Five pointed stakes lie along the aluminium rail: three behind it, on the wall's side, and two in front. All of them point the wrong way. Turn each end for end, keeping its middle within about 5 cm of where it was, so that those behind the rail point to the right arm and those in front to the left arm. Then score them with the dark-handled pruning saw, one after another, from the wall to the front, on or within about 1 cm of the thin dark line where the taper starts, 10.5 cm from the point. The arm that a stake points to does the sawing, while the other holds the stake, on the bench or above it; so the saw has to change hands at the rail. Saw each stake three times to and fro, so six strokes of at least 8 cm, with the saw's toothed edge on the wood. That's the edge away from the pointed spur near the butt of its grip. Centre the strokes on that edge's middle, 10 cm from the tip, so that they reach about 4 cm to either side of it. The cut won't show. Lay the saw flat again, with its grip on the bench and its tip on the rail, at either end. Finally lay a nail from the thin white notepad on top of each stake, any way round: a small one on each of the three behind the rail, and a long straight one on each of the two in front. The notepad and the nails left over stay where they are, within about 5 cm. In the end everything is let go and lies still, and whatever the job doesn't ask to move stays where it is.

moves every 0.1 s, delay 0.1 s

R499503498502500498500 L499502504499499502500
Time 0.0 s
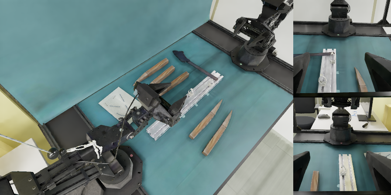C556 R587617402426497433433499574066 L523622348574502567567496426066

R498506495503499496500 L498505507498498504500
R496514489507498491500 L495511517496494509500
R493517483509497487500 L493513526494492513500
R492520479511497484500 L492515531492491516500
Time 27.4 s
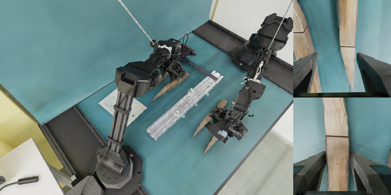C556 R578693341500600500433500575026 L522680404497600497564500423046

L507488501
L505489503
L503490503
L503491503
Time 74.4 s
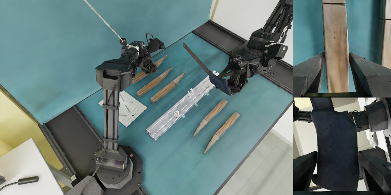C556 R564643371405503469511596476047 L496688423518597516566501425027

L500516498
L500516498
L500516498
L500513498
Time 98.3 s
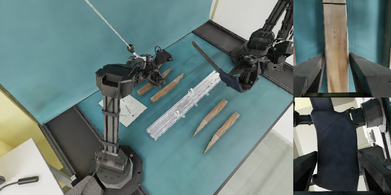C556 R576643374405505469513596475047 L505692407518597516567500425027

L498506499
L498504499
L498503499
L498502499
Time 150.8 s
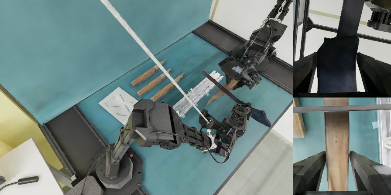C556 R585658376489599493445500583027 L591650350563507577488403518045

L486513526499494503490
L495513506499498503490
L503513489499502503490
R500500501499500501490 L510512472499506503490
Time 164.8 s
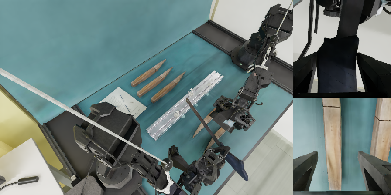C556 R579678344500600501434499575047 L562649306576509564494402520045

R502494494
R502494494
R502496496
R502497498
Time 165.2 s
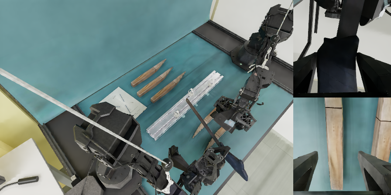C556 R579677343499600501434499575047 L562649306576509564494402520045

R501498498
R500498499
hold
hold
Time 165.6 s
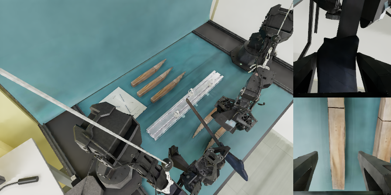C556 R580677343499600500434499575047 L562649306576509564494402520045

hold
R503509503
R507518505
R509525506
R508524505
R506521505
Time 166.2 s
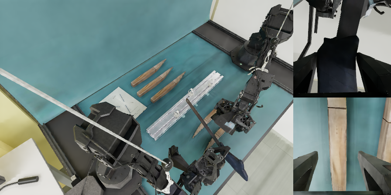C556 R581683343499600500434500575047 L562649306576509564494402520045

R505520506
R505518505
R504515505
R504515505
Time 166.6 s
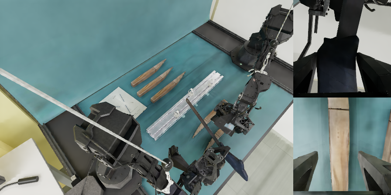C556 R582687344498600498434500575047 L562649306576509564494402520045

R503515505
R503515504
R503515504
R503515505
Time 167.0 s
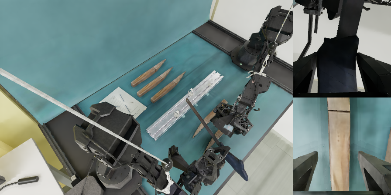C556 R582690344498600498434500575047 L562649306576509564494402520045

R504512505
R503509505
R503507504
R503507504
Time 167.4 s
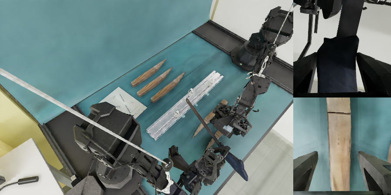C556 R582691344498600498434500575047 L562649306576509564494402520045

R503507504
R503507504
R503505503
R501503502
R501502501
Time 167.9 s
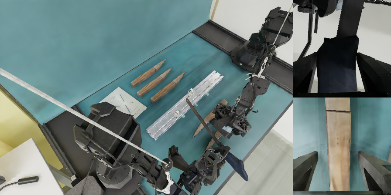C556 R583693344499600500434500575047 L562649306576509564494402520045

hold
hold
hold
hold
R500500500500500500460
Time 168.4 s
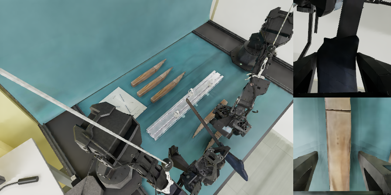C556 R583693345499600500434499575047 L562649306576509564494402520045

R499500501500501500460
R500500500500500500466
R499500501500500500474
R499500501500500500474
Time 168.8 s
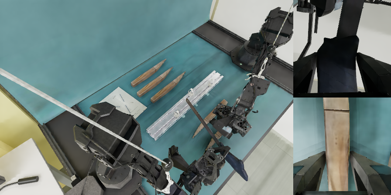C556 R583693345499600500434499575027 L562649306576509564494402520045

R499500501500500499474
R499492501
R500484500
R499470502
R497456502498501501490
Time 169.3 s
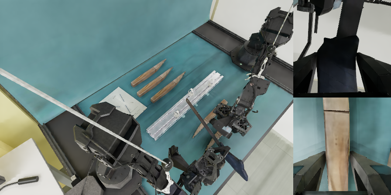C556 R584693346501600502434499575027 L562649306576509564494402520045

R496450499496501502490
R495451508496502503490 L503499502
R495454518496503503490 L506498503
R496458525497504502490 L508497505
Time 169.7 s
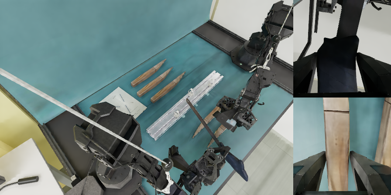C556 R585681349501600502435499576027 L562649306576509564495402520045

R497463530497505502490 L516494512
R498466533498505502490 L524492518
R499467535498505502490 L529490521501500500490
R498476525498504502490 L521492516
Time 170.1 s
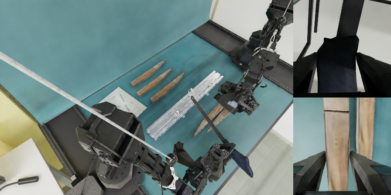C556 R585671359500600501438500579027 L568648309577509564495402520045

R498477525498504502490 L524491516
R499476528498504502490 L529489518
R500473532498505502490 L534487523
R499477527499504502490 L535487526
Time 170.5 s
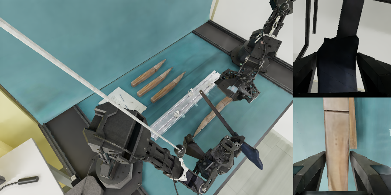C556 R585664369499600500442500581027 L576646314577510563496402520045

R498483520499503501490 L536486526
R499487515 L535486525
R499491509 L533489523
R499493504 L528492520
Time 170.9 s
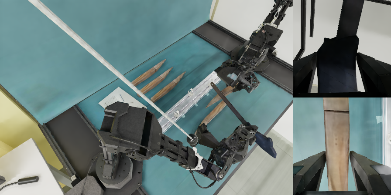C556 R585660375498600499444500583027 L588644322577510563497402520045

R499495502 L524494517
R498496501 L520493515
R498496501 L514497511
R498496501 L509499508
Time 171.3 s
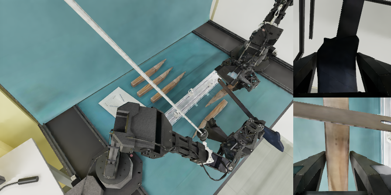C556 R585659376498600499444500583027 L595645327577511563497402520045

R498497501 L506500506
R499497500 L506499506
L505497507500499497490
L503498507500499497490
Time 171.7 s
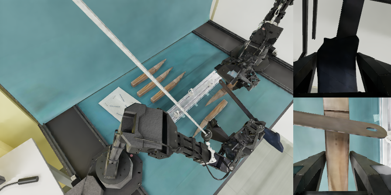C556 R585658376498600499445500583027 L597649328577512563498402520045

L502498506500499497490
L502495505
L501494505
L501492505
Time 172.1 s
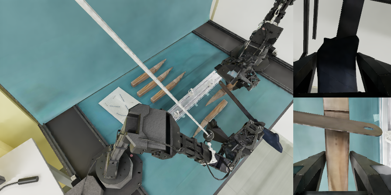C556 R585658376498600499445500583027 L597650328577511563498402520045

L501491505
L501491505
L501492505
L500492505
L501493503
L501494501
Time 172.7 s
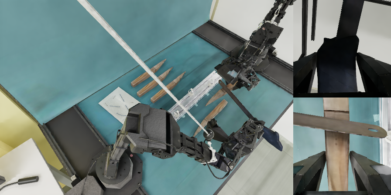C556 R585658376498600499445500583027 L598650329577510563497402520045

L500495500
L499497500
L499497500
hold
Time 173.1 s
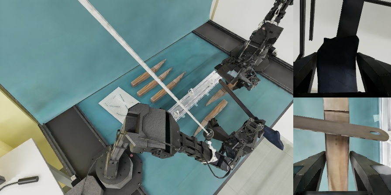C556 R585658376498600499445500583027 L598649329577510563496402520045

hold
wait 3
R500501500499500501490 L501505500500498500490
R500500500499501503490 L501509500500496500490
R500501501498501504490 L501514499500497500490
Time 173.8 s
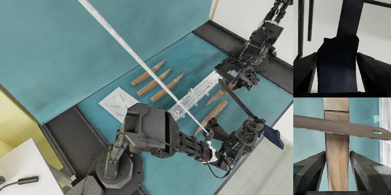C556 R584658376497600498445500583027 L597648330576509565494402520045

R502503502498500504490 L502517497
R503504501498499503490 L503516495
R503503501499500503490 L503515495
R503501501 L500513503498499502490
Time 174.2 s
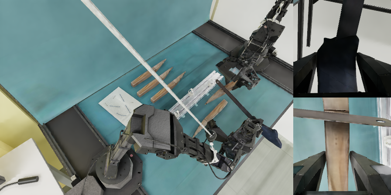C556 R584658376492600495445500584027 L597651331574507567493402519045

R502501501 L498511511498497502490
R502501501499499501490 L494510524498494502490
R503501500 L489510537498491502490
R502501500 L487509543499490501490
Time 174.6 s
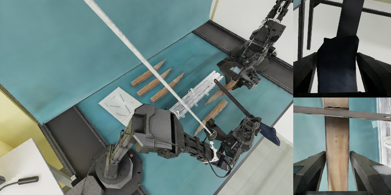C556 R584658376490599494445500584027 L596651335572508569493402519045

R501501500500500501490 L486509543499490501490
R502502500 L485509540499491502490
R501501500499500501490 L485508538499491502490
L487508532499493502490
